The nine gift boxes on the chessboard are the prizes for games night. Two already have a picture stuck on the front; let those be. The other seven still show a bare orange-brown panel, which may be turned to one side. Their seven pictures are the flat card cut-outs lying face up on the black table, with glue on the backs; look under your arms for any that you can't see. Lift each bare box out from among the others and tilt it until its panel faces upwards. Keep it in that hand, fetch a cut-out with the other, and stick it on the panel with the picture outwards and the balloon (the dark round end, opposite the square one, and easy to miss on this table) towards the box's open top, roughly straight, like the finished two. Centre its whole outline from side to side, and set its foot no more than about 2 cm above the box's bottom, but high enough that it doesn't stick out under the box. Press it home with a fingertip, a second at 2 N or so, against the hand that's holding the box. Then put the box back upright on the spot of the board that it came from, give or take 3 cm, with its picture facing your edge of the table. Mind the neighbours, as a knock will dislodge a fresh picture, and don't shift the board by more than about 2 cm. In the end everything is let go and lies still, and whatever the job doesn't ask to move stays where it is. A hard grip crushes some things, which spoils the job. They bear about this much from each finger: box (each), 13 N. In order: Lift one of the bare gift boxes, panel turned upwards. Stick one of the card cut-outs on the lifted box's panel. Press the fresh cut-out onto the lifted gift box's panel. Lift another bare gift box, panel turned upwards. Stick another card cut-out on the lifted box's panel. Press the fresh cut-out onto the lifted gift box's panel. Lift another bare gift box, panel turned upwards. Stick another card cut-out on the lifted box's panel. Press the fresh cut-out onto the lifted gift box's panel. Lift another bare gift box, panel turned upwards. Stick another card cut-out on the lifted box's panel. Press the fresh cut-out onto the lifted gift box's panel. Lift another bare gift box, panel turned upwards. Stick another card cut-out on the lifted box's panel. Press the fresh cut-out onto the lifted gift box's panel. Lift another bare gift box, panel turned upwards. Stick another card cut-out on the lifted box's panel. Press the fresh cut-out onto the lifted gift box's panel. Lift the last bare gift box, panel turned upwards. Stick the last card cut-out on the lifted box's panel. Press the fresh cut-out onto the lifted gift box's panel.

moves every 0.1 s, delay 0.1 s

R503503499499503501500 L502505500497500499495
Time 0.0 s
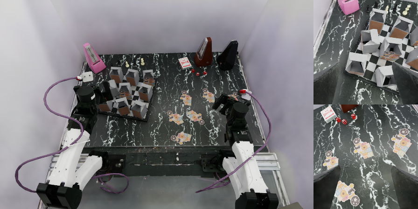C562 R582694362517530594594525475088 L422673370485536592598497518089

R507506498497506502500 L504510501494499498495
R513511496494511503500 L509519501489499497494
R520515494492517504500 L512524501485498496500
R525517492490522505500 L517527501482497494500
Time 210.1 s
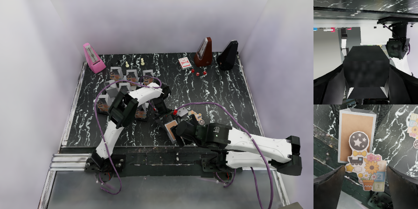C562 R522696320467577555585499553072 L512715330536558427591496542062

R484478505505502513500
R487481504504502511500
R490486504502501508500
R493490503501500505500
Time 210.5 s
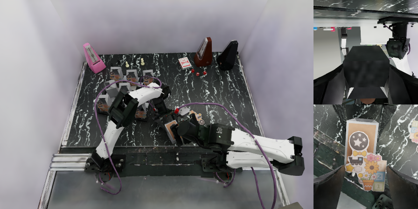C562 R520693321462572558585504552072 L512715330536558427591497542062

R496494501
R498496500
hold
hold
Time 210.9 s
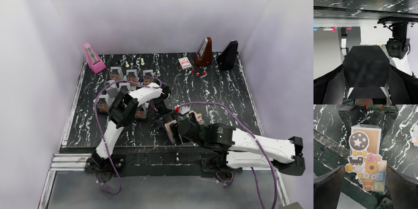C562 R518690322459569559585507551072 L512715330536558427591497542062

hold
R501502499
R501502498
R501502498
R501502498
R501502499
R501502499
R501502499
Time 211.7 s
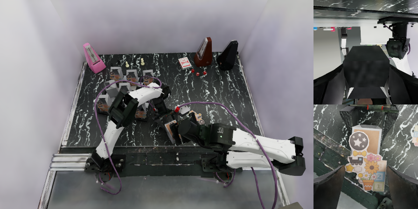C562 R518690322458569559585508552072 L512715330536558427591497542062

hold
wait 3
R496503507499503496500
R491505514498505494500
R486508520498507492500
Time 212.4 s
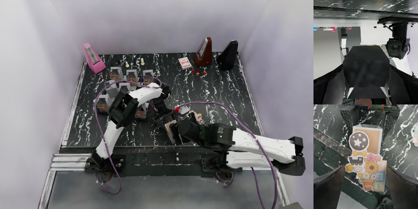C562 R517690322458569559585507552072 L512715330536558427591497542062

R485510521497507491500
R487511517498505492500
R491504513499504496500
R494503510499503497500
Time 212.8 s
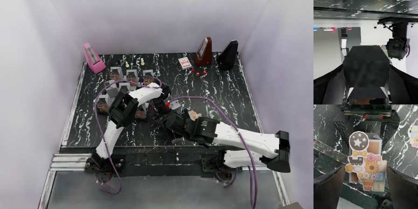C562 R513694327469575558588500547072 L512715330535558427591497542062

R495505508499503497500
R496508508499502496500
R496509506499502496500
R497508505499502496500
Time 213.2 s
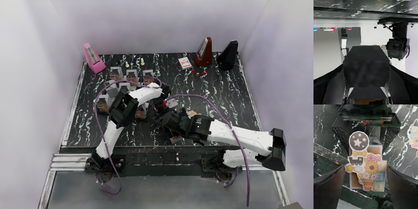C562 R512696330473577558589497545072 L512715330535558427591497542062

R497508504499502497500
R498506504499501497500
R499505504
R499502503
